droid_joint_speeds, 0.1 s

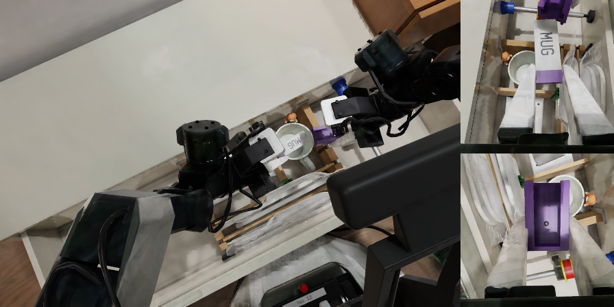R joints 25 101 -61 7 13 -59, 326 -130 90, 3 46 -89, 98 -20 -7, 34. L joints -34 110 -60 -27 -30 50, 333 -12 101, 4 -83 -55, -99 -9 6, 24. Camera 251 119 762, 17 -7 -98, -40 -92 0

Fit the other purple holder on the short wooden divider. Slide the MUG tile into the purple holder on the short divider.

[0.00, 0.01, 0.00, 0.03, -0.04, 0.01, 1.00, -0.01, 0.01, -0.01, 0.00, 0.02, -0.01, 1.00]
